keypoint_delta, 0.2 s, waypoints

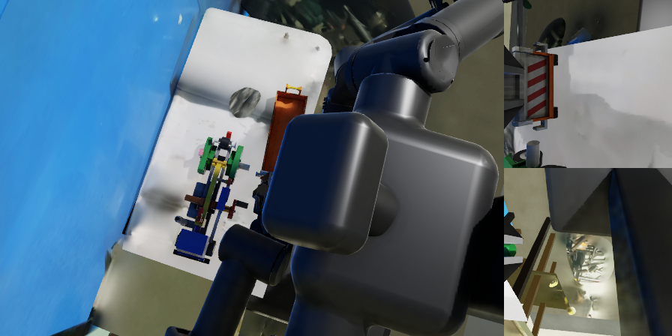R 183 1095 177, -12 72 -69, -14 -70 -70, 13. L 59 1082 180, 13 76 63, -98 0 20, 26. Camera 1150, 0 98 19, 100 0 0

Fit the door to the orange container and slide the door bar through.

R494500501497491490501509508 L500500500525500495475500505
